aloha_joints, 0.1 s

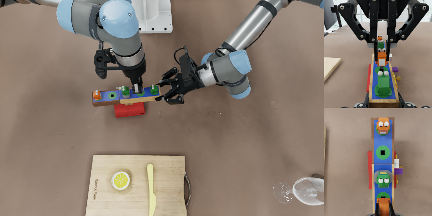R joints 35 -40 87 -93 115 -208, 490 -25 153, 1 9 -100, -100 -6 -2, 18. L joints -36 -131 -55 -192 -119 -10, 484 37 98, 6 -86 -51, -100 -7 -1, 49. Camera 848 10 803, -39 5 -92, 5 100 4
[-0.622, -2.287, -0.956, -3.347, -2.079, -0.178, 0.56, 0.619, -0.694, 1.516, -1.624, 2.003, -3.629, 0.21]

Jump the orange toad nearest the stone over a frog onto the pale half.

[-0.622, -2.287, -0.956, -3.347, -2.079, -0.178, 0.10, 0.617, -0.699, 1.513, -1.616, 2.004, -3.625, 0.00]
